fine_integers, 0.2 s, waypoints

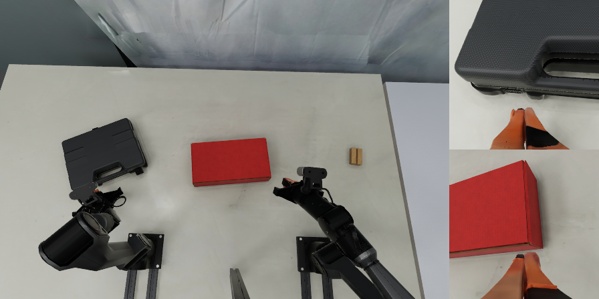R 214 -171 165, 56 34 -76, 3 -92 -39, 0. L 183 475 51, 54 47 -70, 54 -83 -14, 0. Camera 60 22 971, 31 0 -95, 2 -100 0
21429,-17070,16476,-26307,1225,-8071,0,18330,47526,5134,-25273,-6792,-9892,0

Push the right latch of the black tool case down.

21448,-17056,16484,-26300,1247,-8070,0,18979,43655,6178,-26431,-6542,-10044,0
